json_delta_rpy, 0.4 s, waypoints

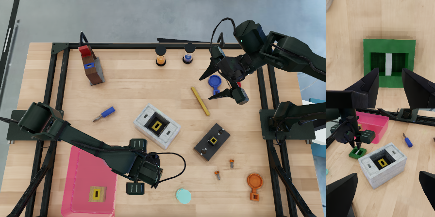R 56 -143 272, -30 77 -56, 93 36 -1, 65. L -169 79 44, 0 -12 -99, -100 3 0, 25. Camera -226 -8 932, 31 0 -95, 0 -100 -1

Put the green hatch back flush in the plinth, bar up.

{"right": {"position": {"x": 0.0, "y": 0.0, "z": -0.2}}, "left": {"position": {"x": 0.6, "y": -3.7, "z": -31.9}, "rotation": {"roll": 0.1, "pitch": 0.0, "yaw": 0.0}, "grip": 0.30}}
